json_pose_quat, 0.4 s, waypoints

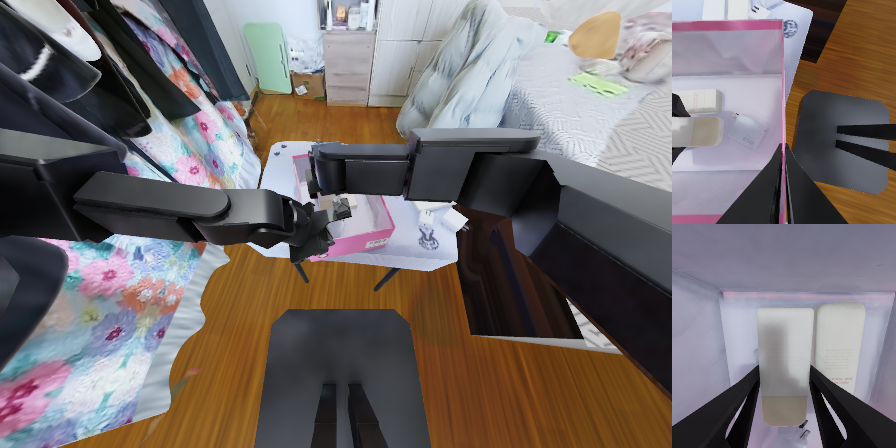R 570 51 33, 22 6 -97, 21 -98 -1, 52. L 387 37 95, 12 -55 -82, -98 -19 -1, 2. Base. Camera 220 24 472, 49 0 -87, 0 -100 0
{"right": {"position": [0.570, 0.051, 0.033], "rotation": [0.017, -0.988, -0.105, -0.113], "gripper": 0.052}, "left": {"position": [0.387, 0.037, 0.095], "rotation": [0.185, 0.737, -0.607, 0.232], "gripper": 0.002}, "base": [0.000, 0.000, 0.000]}

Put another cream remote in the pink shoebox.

{"right": {"position": [0.572, 0.050, 0.032], "rotation": [0.016, -0.988, -0.103, -0.114], "gripper": 0.011}, "left": {"gripper": 0.000}}
